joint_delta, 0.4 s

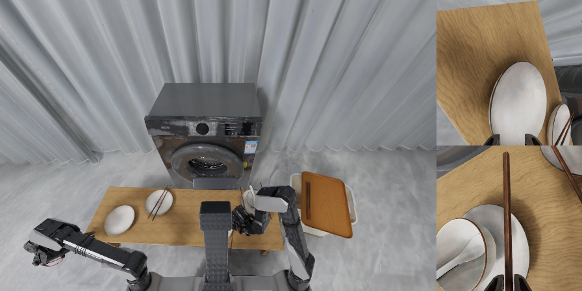R joints 56 110 -21 -41 -16 57, 181 -83 414, 25 35 -90, -18 -90 -40, 4. L joints 80 159 -113 74 -63 48, 154 680 408, 61 -37 -70, 58 -39 72, 16. Camera -90 -29 1393, 66 2 -75, 0 -100 -3

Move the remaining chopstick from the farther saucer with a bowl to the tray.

R505495495513496504496 L500500500500502500501
